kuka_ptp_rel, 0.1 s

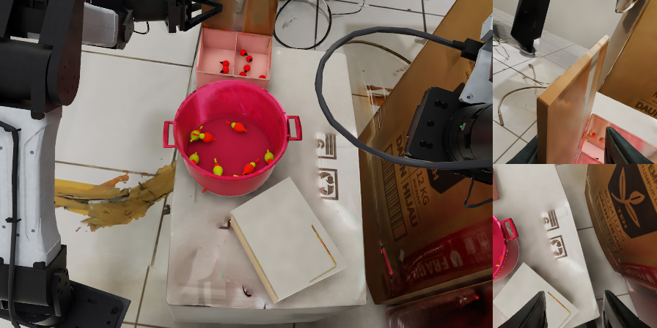R joints 15 77 99 -83 7 14, 278 -176 652, 49 0 -87, -1 -100 -1, 39. L joints 10 136 85 35 69 -6, 559 174 452, 51 -85 -10, -78 -51 37, 37. Camera -6 -5 1049, 42 4 -91, 29 -95 10

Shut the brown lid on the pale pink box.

R: GRIP(40.3)
L: PTP_REL {A1 -0.10, A2 -1.77, A3 -3.55, A4 1.93, A5 -0.45, A6 6.63}
L: GRIP(42.3)
